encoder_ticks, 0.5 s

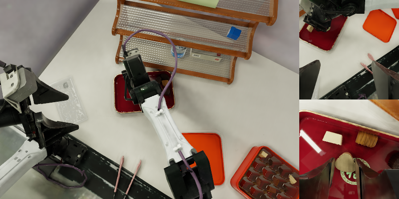R joints 55 144 122 -33 1 2, 353 175 30, 36 45 -81, 78 -63 -1, 33. L joints -2 35 69 -68 35 5, 135 213 319, 70 -56 -44, -50 -83 24, 86. Camera 150 -2 761, 23 14 -96, 51 -86 0
2676,3686,3441,1670,2062,2070,33,2027,2447,2833,1279,2447,2108,86

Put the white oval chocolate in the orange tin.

2678,3672,3535,1556,2066,2069,26,2027,2447,2833,1279,2447,2108,86
